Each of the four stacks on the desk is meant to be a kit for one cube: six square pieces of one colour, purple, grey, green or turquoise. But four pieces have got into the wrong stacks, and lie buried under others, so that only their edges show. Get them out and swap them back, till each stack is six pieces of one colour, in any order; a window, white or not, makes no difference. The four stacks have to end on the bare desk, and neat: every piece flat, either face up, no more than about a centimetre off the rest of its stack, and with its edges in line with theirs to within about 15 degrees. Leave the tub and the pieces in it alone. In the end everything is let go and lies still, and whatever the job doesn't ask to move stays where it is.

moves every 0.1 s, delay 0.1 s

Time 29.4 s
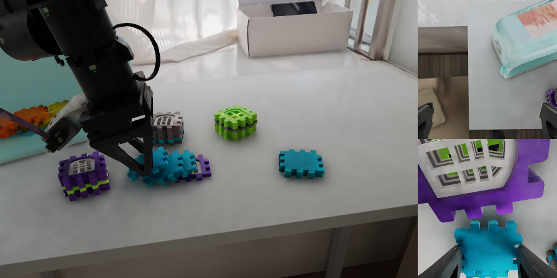C530 R478554336522598503487500599044 L402485336492589546599502513090

R539460499501507509490
R538466505503508513490
R535479507504508515490
R520490507503506513490
R518498506503505513490
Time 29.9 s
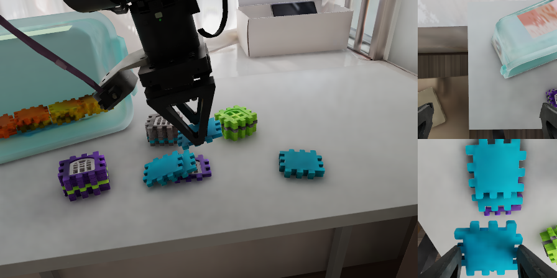C530 R497544335518598500496501600044 L402485336492589546599502513090

R520500506503504514490
R530500504503505514490
R521495507503504513490
R518495509504503514490
R520500507504503514490
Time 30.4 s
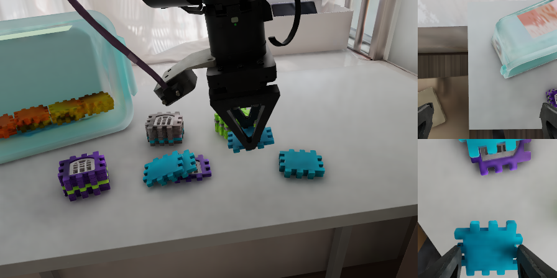C530 R511546335510599499506500600044 L402485336492589546599502513090

R529504504502503512490
R522501506503503511490
R514501508504502512490
R510502506504501511490
R510503504503500510490
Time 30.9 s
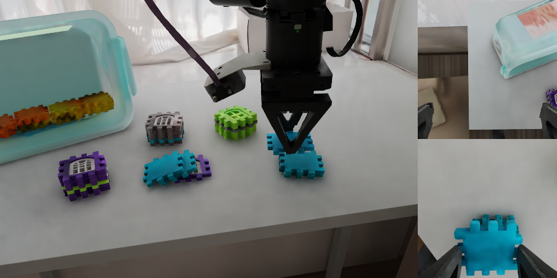C530 R524550335502600499513501599044 L402485336492589546599502513090

R508501505503500510490
R502498505503500508490
R498500504503499508490
R495501503503499507490
R497503502502499506490
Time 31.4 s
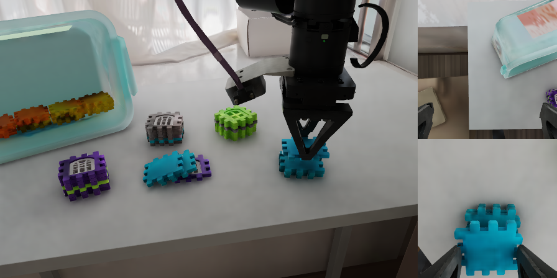C530 R528552336497600499515501599044 L402485336492589546599502513090

R498503503503500506490
R497502503503500506490
R498503503502499505490
R496502503502499505490
R496501503502499504490
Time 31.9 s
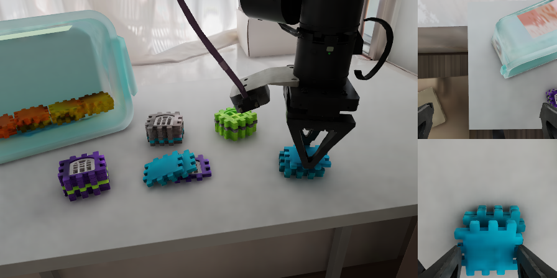C530 R529555336495600499516501599044 L402485336492589546599502513090

R497501501502499503490
R498500501502499503490
R498500500501499503490
R498499500501499503490
R498499500501499503490
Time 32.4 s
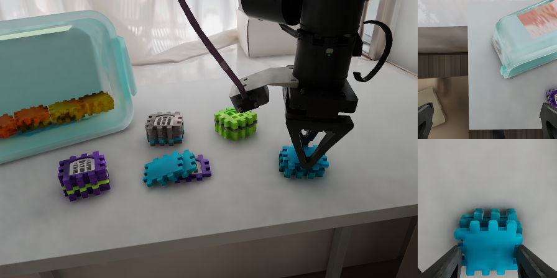C530 R528555336494600500516501599044 L402485336492589546599502513090

R498498501501499502490
R498497501
R498497502
R498497502
R499498501
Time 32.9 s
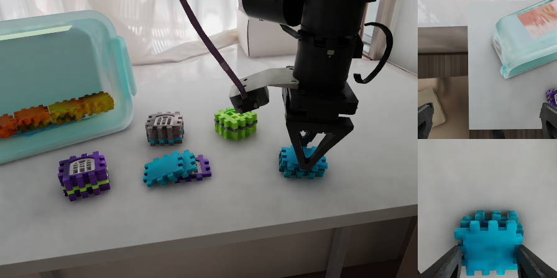C530 R528555336492600501515501599044 L402485336492589546599502513090

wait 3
R500501501
R500502501
R499503501
R499504501
R500504501
R500504500
R500504499499500500526
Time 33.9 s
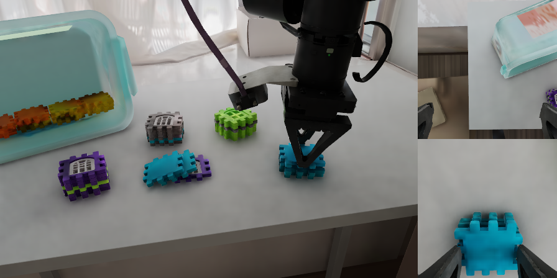C530 R527555337491600502515500599044 L402485336492589546599502513090

R501504499499500500526
R501504499499500499518
R501504499
R501504499
R501504499
R500493499
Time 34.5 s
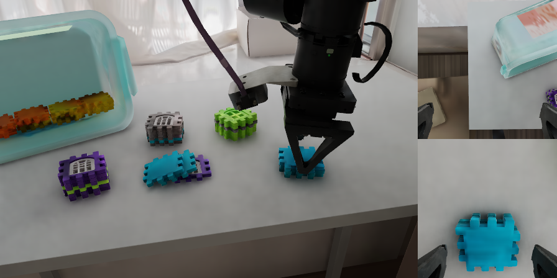C530 R527555337491600502515500599069 L402485336492589546599502513090

R499482499
R485473499
R469466501
R457471501
R456482497
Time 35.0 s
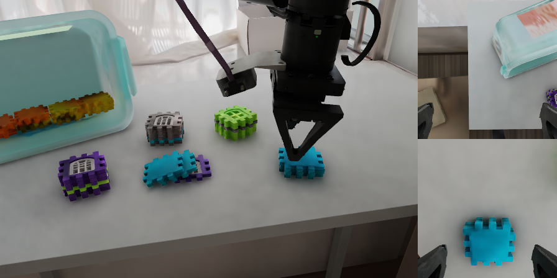C530 R522549338490600502513500599069 L402485336492589546599502513090

R464495495498503498500
R466498495498504497500
R462495498500504498500
R461493499501503499500
R460493500501503499500
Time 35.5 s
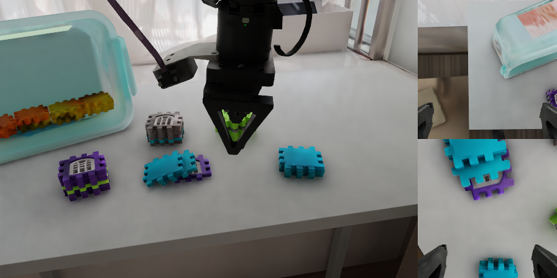C530 R504547336490600500512501599069 L402485336492589546599502513090

R464494499501503498500
R468495500501504498500
R477495499501503498500
R483498499500503498500
R486501500500503498500
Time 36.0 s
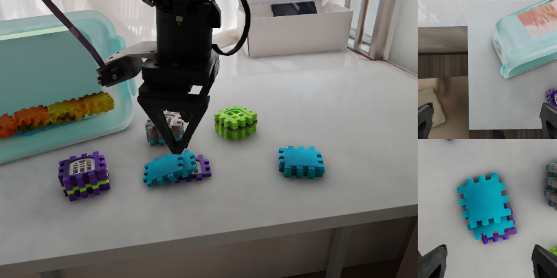C530 R490546336490599500513501599069 L402485336492589546599502513090

R486503500501502498500
R487503500
R488502500
R491499501
R494501502
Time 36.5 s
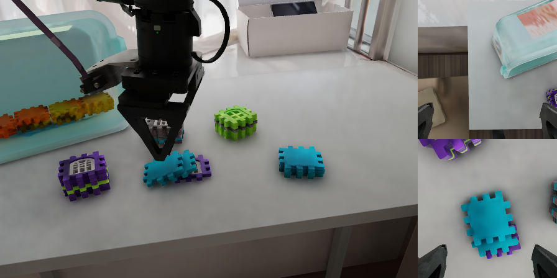C530 R486548335491600500513502599069 L402485336492589546599502513090

R495503502
R495506502
R495505502
R494503502
R495500502
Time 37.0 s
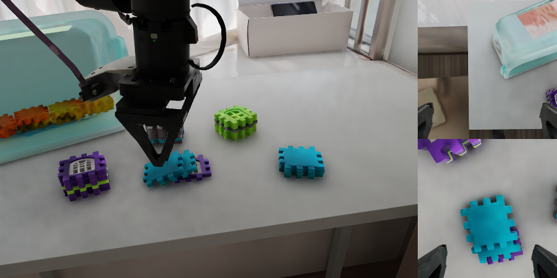C530 R485550335491600499514502599069 L402485336492589546599502513090

R496500502
R496500502
R496500502
R496500502
R497499502
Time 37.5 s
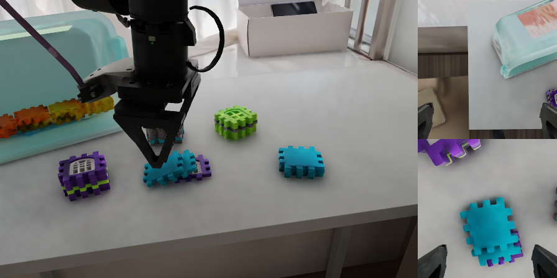C530 R485550335492600500514501599069 L402485336492589546599502513090

R497497502
R499498502
R499498501
hold
hold
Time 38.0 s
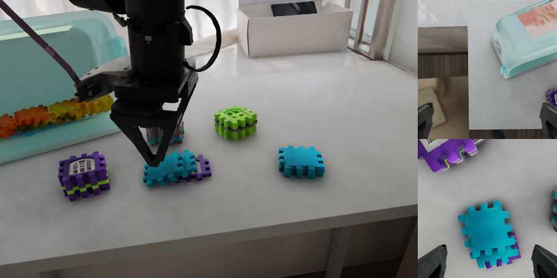C530 R484550336491600501515500599069 L402485336492589546599502513090

R499501499500497496500
R499504499501494493500
R499508498501490487500
R503512495501486481500
R506513494500484478500
R510512493500483476500
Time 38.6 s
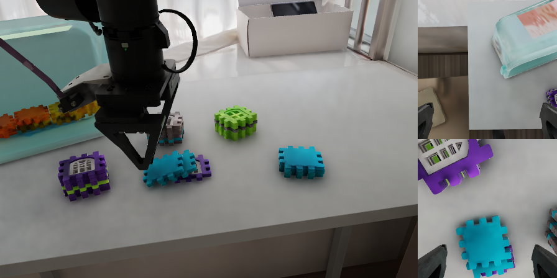C530 R479552337500600504506496600069 L402485336492589546599502513090

R515507494499488481500
R518505495499490484500
R519504496498492486500
R515506498498494489500
R513509498498496492500
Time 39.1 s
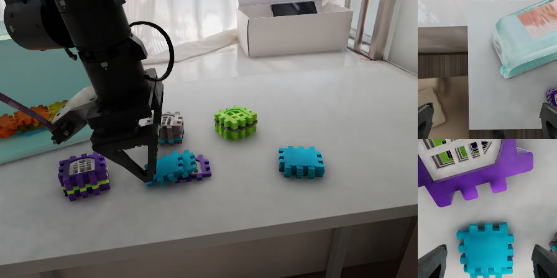C530 R480555336516599505493496600069 L402485336492589546599502513090

R514509497498497493500
R512507497498498495500
R513508497498498495500
R513508496498498495500
R511507497498498495500
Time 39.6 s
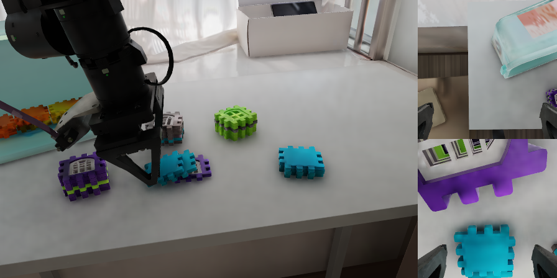C530 R481556336519598505492496600069 L402485336492589546599502513090

R509505498499498496500
R509505498499498497500
R508505498499498497500
R509504498498498496500
R506502499499499497500
R505501499
